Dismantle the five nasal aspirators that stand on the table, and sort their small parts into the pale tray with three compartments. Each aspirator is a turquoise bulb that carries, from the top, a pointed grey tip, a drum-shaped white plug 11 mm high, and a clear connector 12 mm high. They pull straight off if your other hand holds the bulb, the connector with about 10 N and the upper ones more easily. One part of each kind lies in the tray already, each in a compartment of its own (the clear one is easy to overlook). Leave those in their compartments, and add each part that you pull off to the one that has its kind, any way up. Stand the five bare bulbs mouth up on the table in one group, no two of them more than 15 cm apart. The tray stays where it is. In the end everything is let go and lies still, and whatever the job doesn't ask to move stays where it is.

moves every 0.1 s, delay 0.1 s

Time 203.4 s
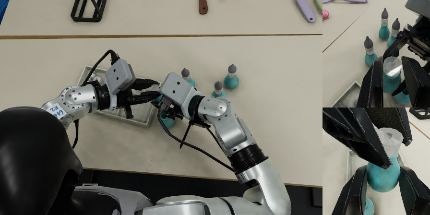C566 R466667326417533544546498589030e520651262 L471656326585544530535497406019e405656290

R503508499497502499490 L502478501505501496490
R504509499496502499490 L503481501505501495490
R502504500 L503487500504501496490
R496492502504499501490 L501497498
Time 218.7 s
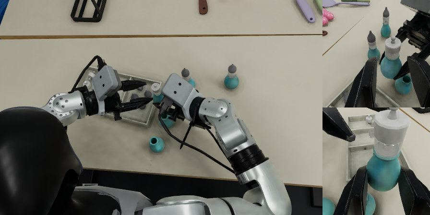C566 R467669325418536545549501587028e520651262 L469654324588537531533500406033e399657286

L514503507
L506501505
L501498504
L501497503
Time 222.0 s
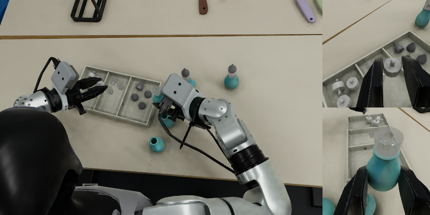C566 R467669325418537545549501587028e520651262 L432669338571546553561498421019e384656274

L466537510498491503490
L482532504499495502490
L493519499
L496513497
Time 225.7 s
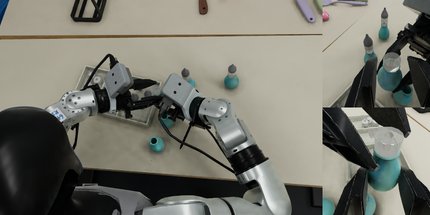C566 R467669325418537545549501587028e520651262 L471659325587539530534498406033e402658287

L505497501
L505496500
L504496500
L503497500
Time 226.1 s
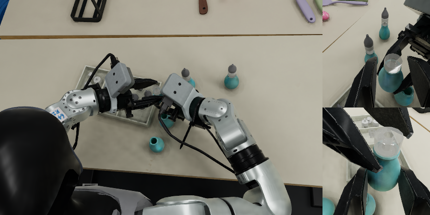C566 R467669325418537545549501587028e520651262 L471659326587539530534498406033e402658287

L502499500
hold
hold
hold
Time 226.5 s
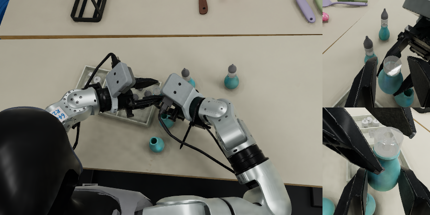C566 R467669325418537545549501587028e520651262 L472659326587539530533499406033e403658287

hold
L500500500500500500467
L500500500500500500467
L500500500500500500481
L500500500500500500482
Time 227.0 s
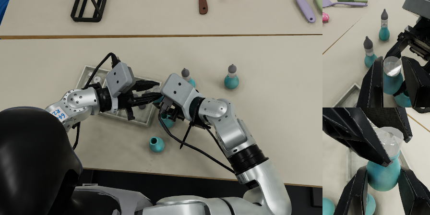C566 R467669325418537545549501587028e520651262 L472658326587539530533499406019e403657288

L500500500500500500482
L500500500500500500482
L500494500
L500488500
L500481500
R501502499 L500476500
R502505499 L500476499
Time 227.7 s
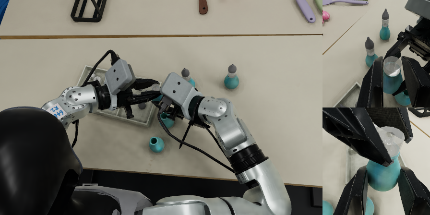C566 R466667326418534545548499588028e520651263 L471656326585543530534498406019e404656290

R503508499497501499490 L501477499503500497490
R504509499497501498490 L502480500504501496490
R505511499496502497490 L503482501504501496490
R505511499496502497490 L504483501505502495490
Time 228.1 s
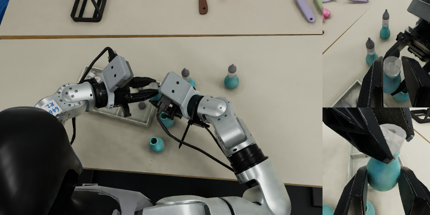C566 R465666326416532544546498589028e520651263 L471655326584545530535497406019e405655291

R505511499496502497490 L503483501505501496490
R505511499496502497490 L504484501505501495490
R505511499496502497490 L504484501505501495490
R505512499496502497490 L504486501504501496490
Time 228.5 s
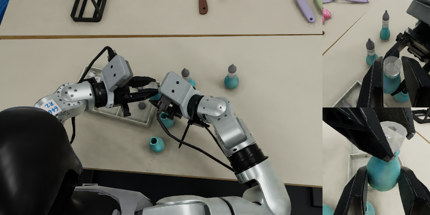C566 R466667326417534544547499588028e520651263 L471652326585542531535498406019e406654292

R504509499497501498490 L502492499
R499495502 L497513498495499504490
R499495502 L497512499496499503490
R499496501 L498509500497499502490
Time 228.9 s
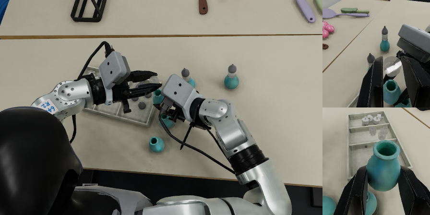C566 R467670325418537544548502588028e520651262 L472648326587537531534501406019e406654292

R499497501 L498507500
L498506500
L499505500
L499503500
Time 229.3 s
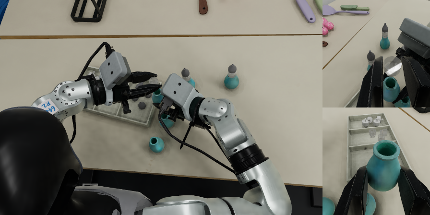C566 R467669325418537544548501588028e520651262 L472649326587539531534500406019e406654292

hold
hold
hold
R508500492500498500490 L483502501
R517500483500496500490 L466504502500499501490
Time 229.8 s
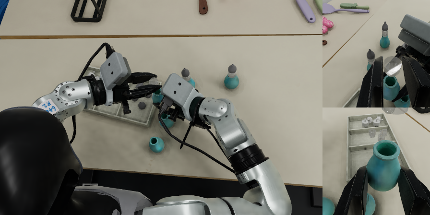C566 R467669325418537544548501588028e521651261 L471650326586540531534499406019e405654291

R529503471500493500490 L451519509500495502490
R534502465501491502490 L450529513501492501490
R526512475502493502490 L447540519501489502490
R516524486502496502490 L447542523501488503490
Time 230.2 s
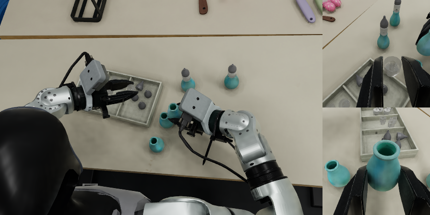C566 R477672315415537538541502591028e523648253 L454661329582545535541497409019e393656284

R507533495 L454542521501490504490
R504541495 L460543519501491504490
R502535496 L477534513502495503490
R501528496 L489527506502498502490
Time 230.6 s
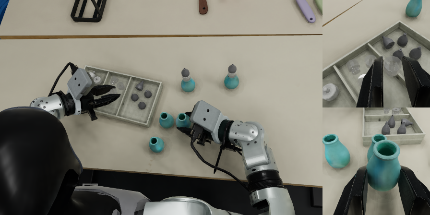C566 R479683313414535537539500592028e520652251 L438679336574550545553497415019e387658275

R501516496 L498513503
R500509496 L500504501
R499505496
R499504497
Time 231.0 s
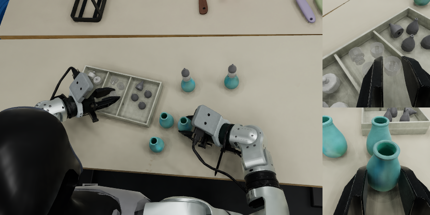C566 R479686313414536537539499592028e519654252 L438682337574549545553499415019e387659273

R499503497
R499503497
R499502497
R499502498
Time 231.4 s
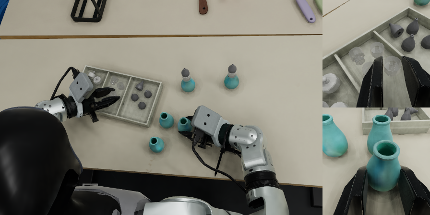C566 R479686313414536536539500592028e519654252 L438682337574549545553499415019e387659273

R500501499
hold
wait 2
R500500500499500500523 L500500500500500500515
R500500500500500500523 L500500500500500500515
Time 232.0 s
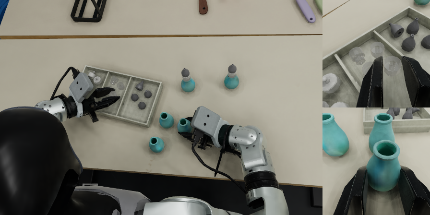C566 R479687312414536536539501592031e519654252 L438682337574549545552499415020e387659273

R500499500500500500519 L500500500500500500512
L500500500
R510492497 L501488498
R519486493 L502476496500501500500
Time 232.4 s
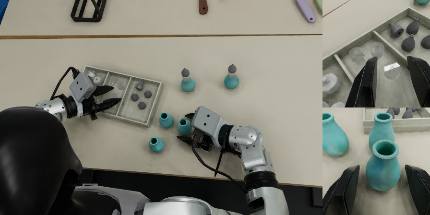C566 R479687312414536535539501592050e519653251 L438682336574550545553499415032e387659274

R535479495501504500500 L519461488502505497500
R544474500502507501500 L537451484504509494500
R552479520502517501505 L550446480505512493500
R556486536502526501505 L553447478504512493500
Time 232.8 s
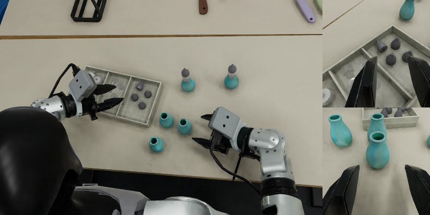C566 R494680311417537542546501589052e523649249 L447669331579546541546499411032e389658277

R558493545501531500500 L548455478503511494500
R560496548500533500500 L542464478502510496500
R550502544500529500500 L529475484502507498500
R541509539499525500500 L521481489502506498500
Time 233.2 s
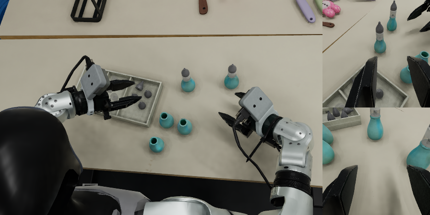C566 R512678326436535569573501568055e523649253 L461655324585540533537499407032e395657284

R522515525499515499500 L512489494501504499500
R509518515498507498500 L508492497501503499500
R501514505 L505495498
R501506502 L504494499
